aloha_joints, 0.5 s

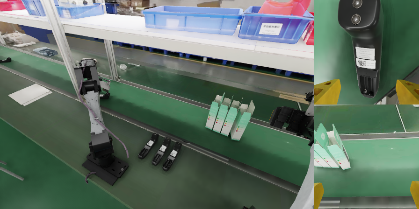R joints -18 51 64 -48 -16 -9, 274 -321 307, 84 2 -55, 1 -100 -2, 94. L joints 50 144 133 -64 1 115, 354 699 53, 18 18 -97, -88 -41 -24, 59. Camera -233 -110 636, 69 39 -61, 49 -87 0
[0.871, 2.518, 2.326, -1.124, 0.023, 1.999, 0.63, -0.317, 0.898, 1.125, -0.834, -0.276, -0.162, 1.00]

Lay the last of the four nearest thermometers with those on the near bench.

[0.867, 2.564, 2.311, -1.063, 0.026, 2.001, 0.62, -0.317, 0.898, 1.125, -0.834, -0.276, -0.162, 1.00]
